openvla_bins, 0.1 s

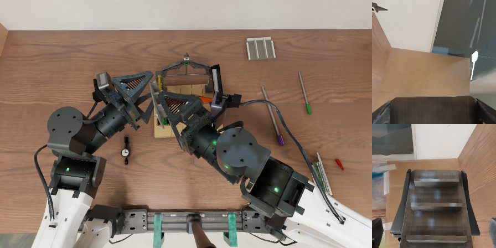R -35 -31 458, -71 -60 38, 11 44 89, 91. L -78 -84 490, 71 -67 24, -12 -44 -89, 66. Camera 784, 0 -33 -94

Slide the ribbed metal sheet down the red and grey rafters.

126 125 129 128 128 128 252 128 128 128 128 128 128 70
